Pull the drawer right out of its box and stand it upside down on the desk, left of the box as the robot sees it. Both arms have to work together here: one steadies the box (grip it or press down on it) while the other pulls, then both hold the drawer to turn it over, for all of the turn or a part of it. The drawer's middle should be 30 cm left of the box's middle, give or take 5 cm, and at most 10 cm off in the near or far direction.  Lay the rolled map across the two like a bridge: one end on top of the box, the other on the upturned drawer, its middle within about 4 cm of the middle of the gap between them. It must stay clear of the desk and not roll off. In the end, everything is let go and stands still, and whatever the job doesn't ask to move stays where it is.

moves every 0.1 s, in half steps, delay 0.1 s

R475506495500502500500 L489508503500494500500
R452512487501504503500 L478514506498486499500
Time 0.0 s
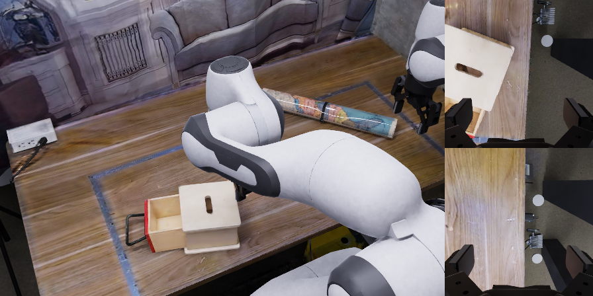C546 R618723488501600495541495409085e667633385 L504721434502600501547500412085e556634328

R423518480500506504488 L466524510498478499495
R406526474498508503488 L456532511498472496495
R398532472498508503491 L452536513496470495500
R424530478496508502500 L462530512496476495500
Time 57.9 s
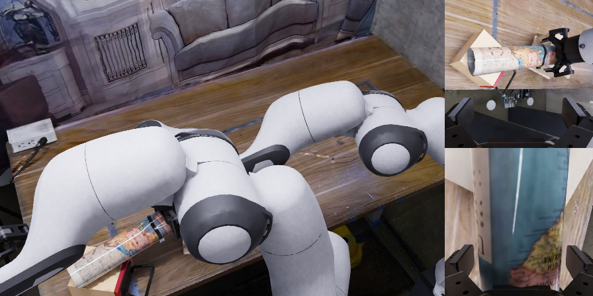C546 R465765439506600502556498417085e579675432 L408706380542573553568436534083e495639363

R506402506
R511378504
R517364503
R522352502
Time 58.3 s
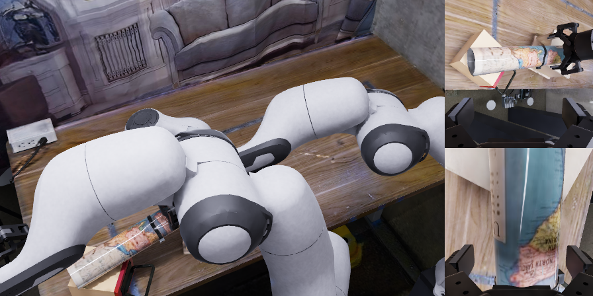C546 R464755441505600503555500417085e580673431 L408706380542573553568436534083e495639363

R527348502
R528364500
R527382498
R523422493495496497500
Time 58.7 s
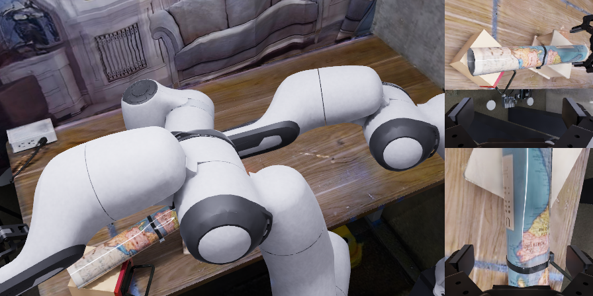C546 R465736442505600506554502416085e582669430 L408706380542573553568436534083e495639363

R520452491495496497500
R518474490493496496500
R518482490494496494500
R515482490495496497500
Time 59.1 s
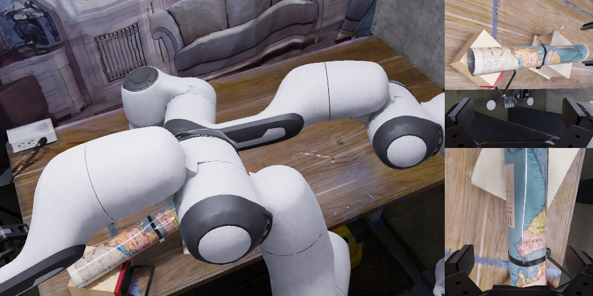C546 R466731443505600506554502416085e583667430 L408706380542573553568436534083e495639363

R513482489495496497500
R512480491495496497500
R512480491495496497500
R512480491495496497500
R512480491495496497500
R512480491495496497500
R510482492497496498500
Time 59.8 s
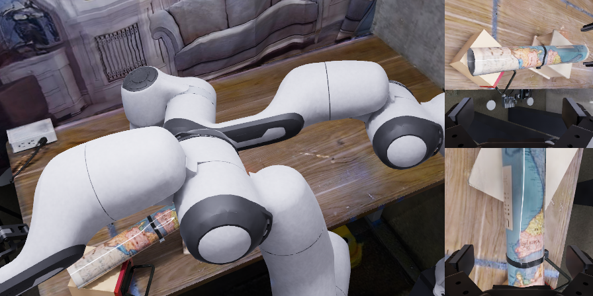C546 R467731442506600505554501416085e583667430 L408706380542573553568436534083e495639363

R508486495
R507490497
R507494497
R507494497
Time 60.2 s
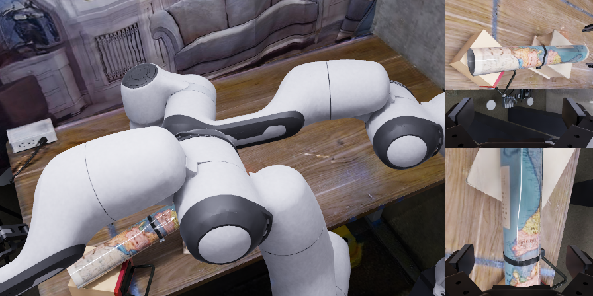C546 R467729441506600504555500417085e583667430 L408706380542573553568436534083e495639363

R507494497
R505494499
R505494499
R507494500
R505494499
R505494499
R505494499
R505494499
R505494499
R505494499
R504496500
R504498500
R504500500
R504500500
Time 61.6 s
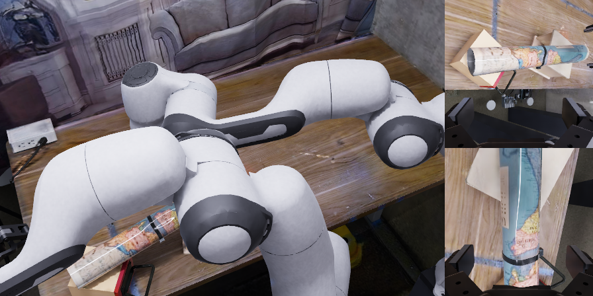C546 R467728441506600504555500417085e583667430 L408706380542573553568436534083e495639363

R504500500
R504500500
R504502500
R504502500
